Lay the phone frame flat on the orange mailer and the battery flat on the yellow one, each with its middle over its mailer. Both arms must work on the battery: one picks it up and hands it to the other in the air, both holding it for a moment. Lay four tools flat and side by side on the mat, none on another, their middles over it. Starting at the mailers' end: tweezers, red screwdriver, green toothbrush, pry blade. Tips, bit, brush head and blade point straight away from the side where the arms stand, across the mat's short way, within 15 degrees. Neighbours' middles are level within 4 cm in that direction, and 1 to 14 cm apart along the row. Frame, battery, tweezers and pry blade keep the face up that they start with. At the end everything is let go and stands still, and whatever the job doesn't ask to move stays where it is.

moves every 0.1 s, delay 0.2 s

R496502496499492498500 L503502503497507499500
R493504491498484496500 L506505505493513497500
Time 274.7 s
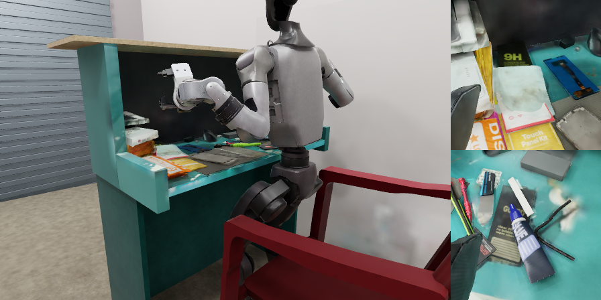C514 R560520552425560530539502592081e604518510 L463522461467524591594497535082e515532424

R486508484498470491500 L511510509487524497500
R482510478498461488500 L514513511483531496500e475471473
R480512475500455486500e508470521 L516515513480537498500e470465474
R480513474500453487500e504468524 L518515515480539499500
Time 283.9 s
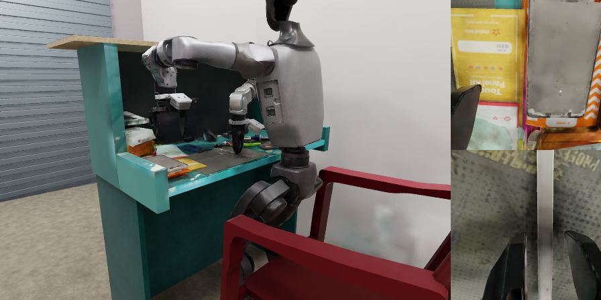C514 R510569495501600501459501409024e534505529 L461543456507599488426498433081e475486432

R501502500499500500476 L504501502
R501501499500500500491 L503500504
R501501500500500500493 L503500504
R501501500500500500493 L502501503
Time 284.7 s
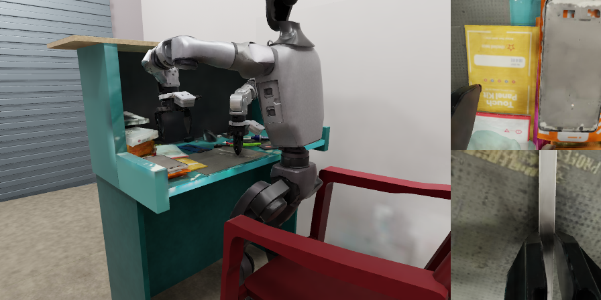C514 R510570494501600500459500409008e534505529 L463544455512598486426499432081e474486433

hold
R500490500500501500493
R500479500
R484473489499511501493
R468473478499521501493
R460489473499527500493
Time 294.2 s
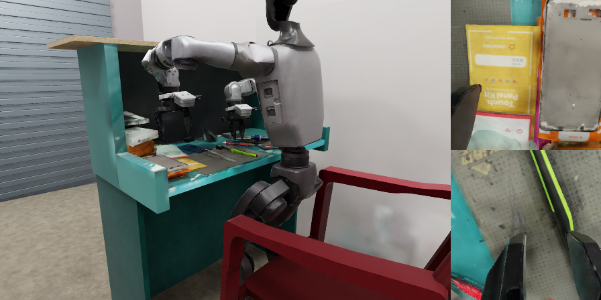C514 R511558509511595470405501468025e549505539 L463544456512598486426499432081e474486433

R500495515486543501500
R498495515489543503505
R498496516492544503505
R498497517495545503500
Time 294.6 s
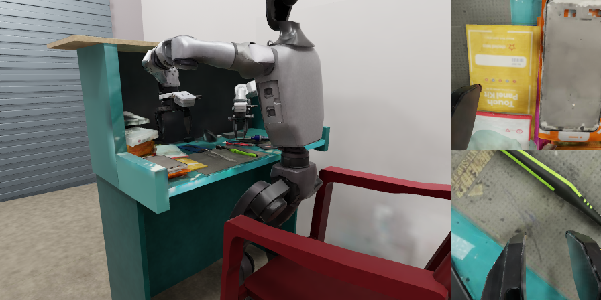C514 R512559514491588453402501521027e561507542 L463544456512598486426499432081e474486433

R499497519498545502500
R500498520501545500500
R501499521503544498500e515520487
R503500522504544495500e505528483
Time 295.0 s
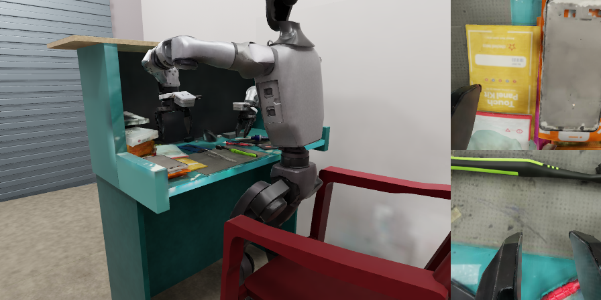C514 R512559520464585462428501570029e570511540 L463544456512598486426499432081e474486433

R503500524504545494500
R506501527504545492500
R510503526503544490500
R511503520502535490505
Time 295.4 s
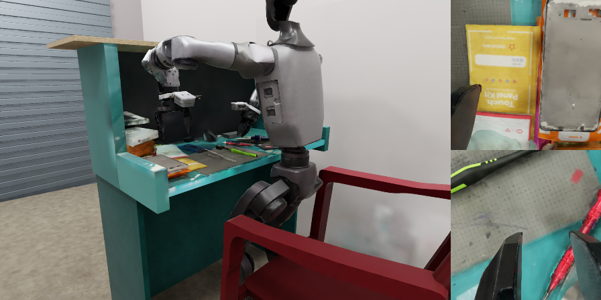C514 R512559527454588488475501597029e571519535 L463544456512598486426499432081e474486433

R511501509497526492505
R505499501496515497500
R502499498497506499500
R501500498
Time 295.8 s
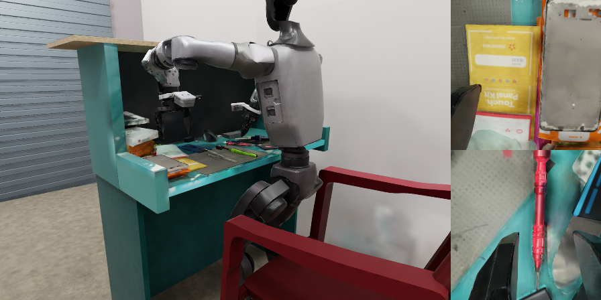C514 R514560533461592505512500599034e568522532 L463544456512598486426499432081e474486433

R500501497
R500501497
R500501497
hold
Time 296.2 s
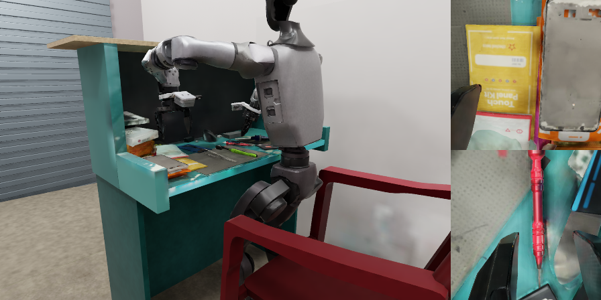C514 R515560533461592505513500599034e568523532 L463544456512598486426499432081e474486433

R500501498
R501501498
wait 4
R498507500500500498491
R496514499500500496491
R497521502501500494494
R499522504501500494500e496494506
R499518504502501495500e498491509
R499514503501501496500
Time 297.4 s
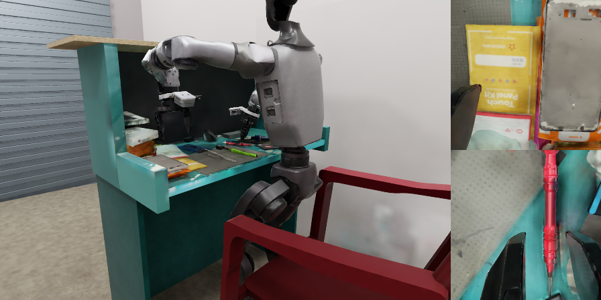C514 R514566532466594503512501599025e566523531 L463544456512598486426499432081e474486433

R499508500
R499503502
R499500504501500500476
R499499504501500501476
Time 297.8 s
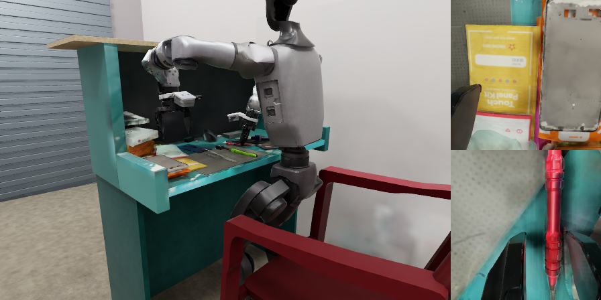C514 R514570531470595503512501599025e566521533 L463544456512598486426499432081e474486433

R498498504501500501489
R498498504502500501490
R499499503501500500490
R499499502
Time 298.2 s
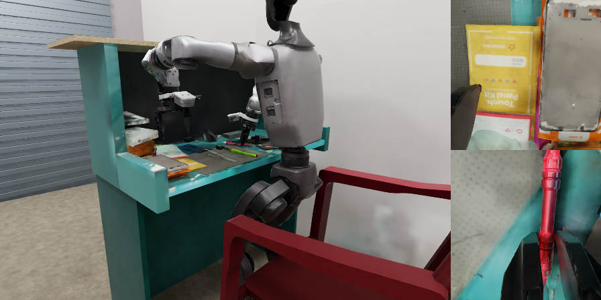C514 R514570532470595503512501599011e566521533 L463544456512598486426499432081e474486433

hold
hold
hold
hold
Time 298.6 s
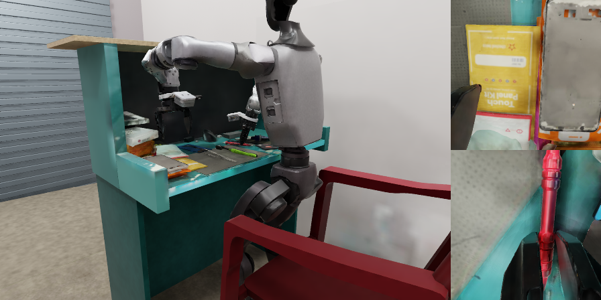C514 R514570532470595504512500599011e566520534 L463544456512598486426499432081e474486433

R500488500501497503490
R499475499501495506490
R496468491499481507490
R494470483498468506490e501468523
R493481479500459503490e495460524
R495492472499456500490
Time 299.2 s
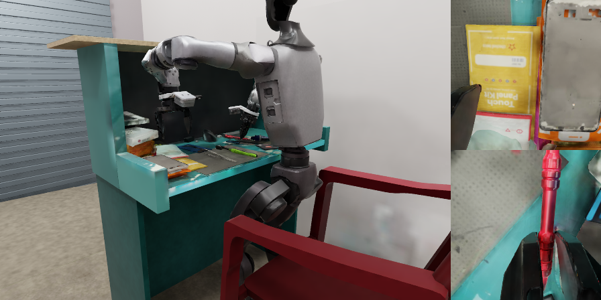C514 R512560531463593498493499600011e566515537 L463544456512598486426499432081e474486433

R495500469499454498490
R496502473500454498490
R496503474501454498490
R497504476501455498490
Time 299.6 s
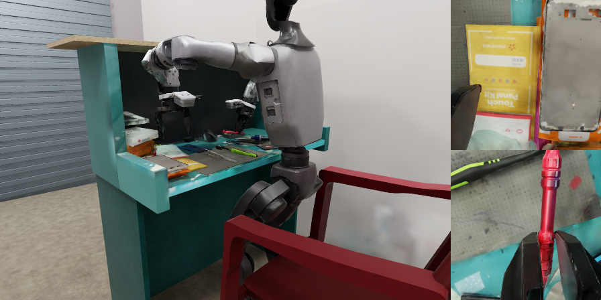C514 R509556521469593478441499581011e561503543 L463544456512598486426499433081e474486433

R496505476502455498490
R494504477502455498490
R494504478502455499490
R493504480502455500490e473504488
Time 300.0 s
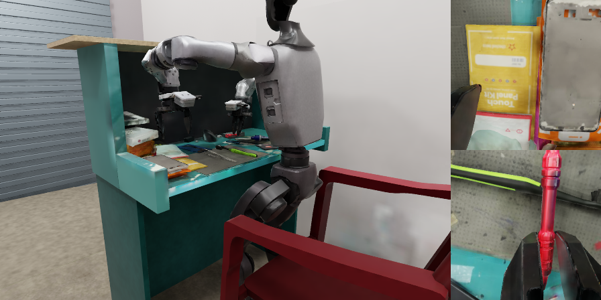C514 R507557512487593467407500537011e551498543 L463544456512598486426499433081e474486433

R493504481503455500490e473507485
R491503482503455501490
R491504483503455502490
R491505484503455502490
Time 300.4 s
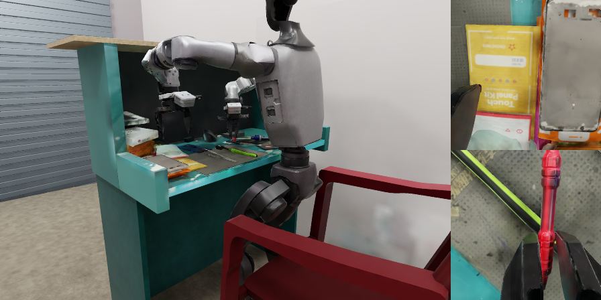C514 R505558503507594466402501481011e540499537 L463544456512598486426499433081e474486433

R492510485503459501490
R492514487502462501490
R495520495502477501490
R496523503502490501490
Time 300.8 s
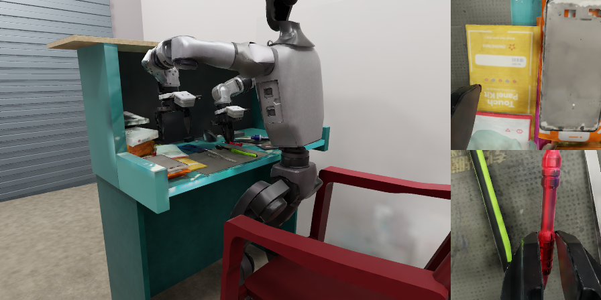C514 R502561494522595476426500433011e531501528 L463544456512598486426499433081e474486433

R498520506
R499514503
R500507502
R500504501
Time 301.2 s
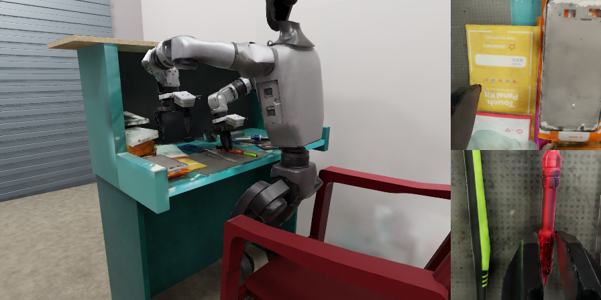C514 R502568495523595480432501426011e527504522 L463544456512598486426499433081e474486433

R500502500499500500514
R501502499499500500513
R501501499499500499510
hold
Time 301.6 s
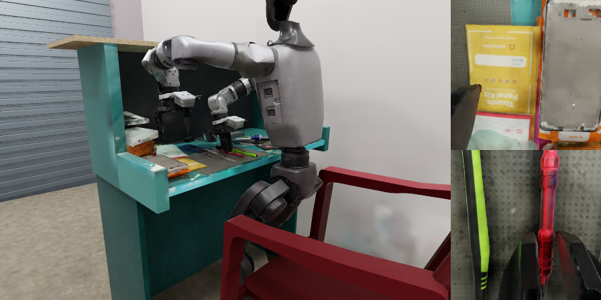C514 R501568495523595480432501426021e527505521 L463544456512598486426499433081e474486433

hold
hold
hold
hold
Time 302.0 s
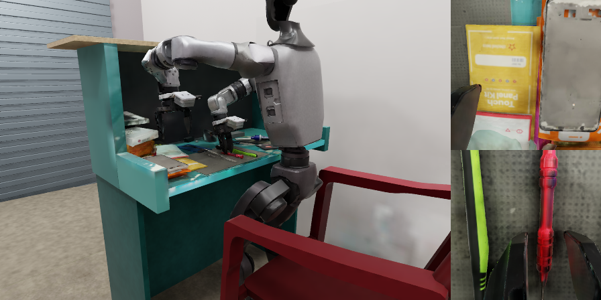C514 R501569495523595480432501426023e527505521 L463544456512598486426499433081e474486433

hold
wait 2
R500487500500501500500
R500473501500502500500
R501469509497518498500
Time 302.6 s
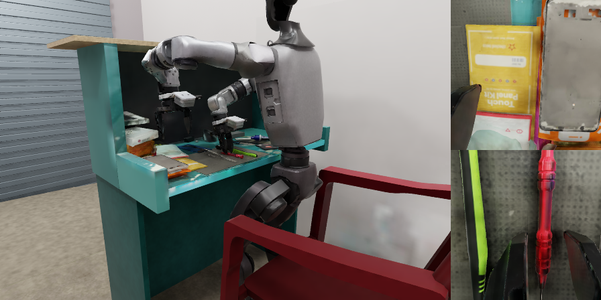C514 R502568496524595479432501427023e528504523 L463544456512598486426499433081e474486433

R502474515494534496500
R503483520491544496506
R503488519489545497506
R501492520489546499506
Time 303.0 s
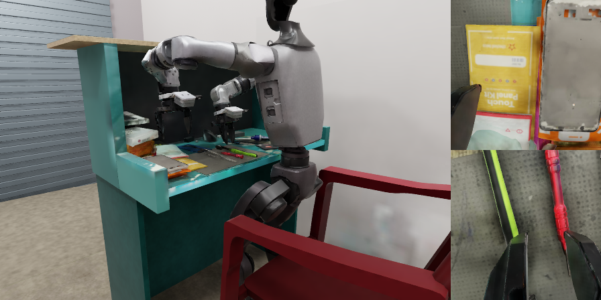C514 R504560502519593468411503454025e535501532 L463544456512598486426499433081e474486433

R500493521490547501500
R499494522491547502505e544509517
R498494524492547503500e545511512
R496493526494548505505
